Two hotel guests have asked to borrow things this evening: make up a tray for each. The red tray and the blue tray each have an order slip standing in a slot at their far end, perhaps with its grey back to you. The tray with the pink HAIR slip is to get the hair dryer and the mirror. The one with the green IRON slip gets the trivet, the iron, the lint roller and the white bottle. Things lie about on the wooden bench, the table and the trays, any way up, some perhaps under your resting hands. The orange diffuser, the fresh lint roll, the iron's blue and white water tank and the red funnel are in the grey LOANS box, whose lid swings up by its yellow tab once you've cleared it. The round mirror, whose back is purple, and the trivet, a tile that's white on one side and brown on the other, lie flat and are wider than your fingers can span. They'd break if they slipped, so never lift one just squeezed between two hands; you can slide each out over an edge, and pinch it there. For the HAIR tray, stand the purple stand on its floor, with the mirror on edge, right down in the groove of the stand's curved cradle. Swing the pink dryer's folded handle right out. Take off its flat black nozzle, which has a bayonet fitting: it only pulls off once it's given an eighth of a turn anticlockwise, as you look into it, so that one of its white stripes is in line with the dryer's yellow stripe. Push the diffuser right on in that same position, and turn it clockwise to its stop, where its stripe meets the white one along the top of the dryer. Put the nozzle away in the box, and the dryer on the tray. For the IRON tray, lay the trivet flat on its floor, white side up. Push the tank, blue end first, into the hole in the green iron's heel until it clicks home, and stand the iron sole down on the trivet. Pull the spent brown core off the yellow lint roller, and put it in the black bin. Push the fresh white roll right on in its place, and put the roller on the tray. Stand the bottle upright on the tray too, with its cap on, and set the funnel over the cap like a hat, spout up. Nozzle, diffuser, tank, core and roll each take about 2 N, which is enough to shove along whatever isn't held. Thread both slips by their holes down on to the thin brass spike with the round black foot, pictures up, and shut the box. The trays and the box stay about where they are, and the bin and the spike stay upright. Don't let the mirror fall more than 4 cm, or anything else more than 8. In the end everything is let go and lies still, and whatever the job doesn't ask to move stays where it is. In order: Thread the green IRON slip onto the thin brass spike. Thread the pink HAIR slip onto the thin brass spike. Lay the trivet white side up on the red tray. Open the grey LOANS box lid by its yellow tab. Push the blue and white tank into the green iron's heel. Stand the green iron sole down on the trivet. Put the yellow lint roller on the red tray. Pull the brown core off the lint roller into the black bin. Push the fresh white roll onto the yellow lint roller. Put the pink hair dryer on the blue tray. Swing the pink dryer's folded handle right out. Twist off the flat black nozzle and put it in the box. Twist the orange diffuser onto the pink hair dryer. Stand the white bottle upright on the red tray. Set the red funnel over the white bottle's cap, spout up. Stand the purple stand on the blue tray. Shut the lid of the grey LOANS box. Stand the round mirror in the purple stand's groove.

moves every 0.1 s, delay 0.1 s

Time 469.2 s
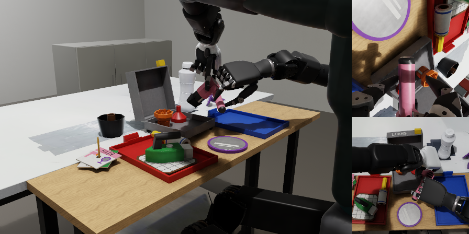C517 R531562482433575500432440457037e633550514 L525554503497600491530509595041e504481431

R500504504 L502500498
R500503505 L502500499
R500503505
R500503504
R500502503
R500502503
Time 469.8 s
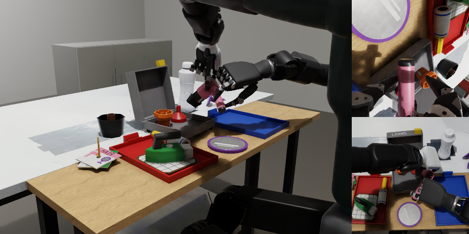C517 R531563481433575500433440457037e633550514 L525554502497600491530509595041e504481431

R500501502
hold
hold
hold
R508488502500500500519 L489502493501507501490
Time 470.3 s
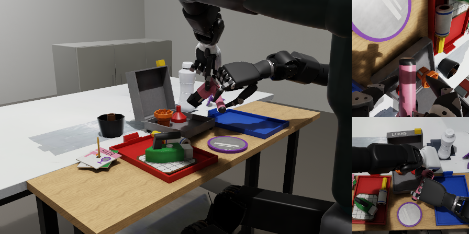C517 R531563482434575500432440457037e633549514 L525554502497600491530509595041e503481430

R516475503500500500519 L478504485503513501490
R512478502500500501510 L479503488502507501490
R515487512 L485502487501506501490
R523492519e529479514 L494498487502511501490
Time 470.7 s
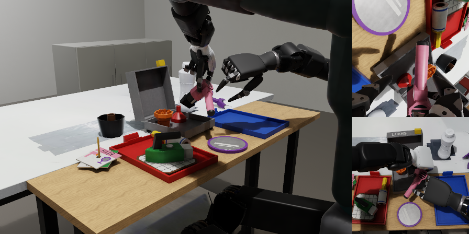C517 R535557484434575501432440458053e636546517 L519555498495600495541507591041e499481426

R528494524e535475515 L498498486502512501490
R527499531496500497500 L498495483503514502490
R524502534491501495500 L503492479504517501490
R513503531489503494500 L512487475503516501490
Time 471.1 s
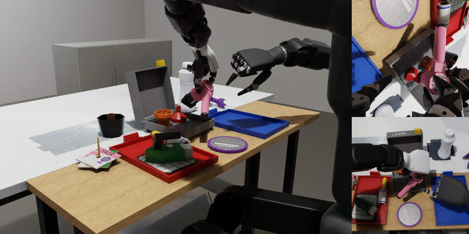C517 R543554492434575496432438460053e646538522 L520554493492600500559505581041e496480421

R504501520487502494500 L516483474503515502490
R499499509489500496500e499483508 L515484480503512501490
R492495505490500497500e492483509 L517484482503508500490
R488493505488501496500 L520483480503507501490
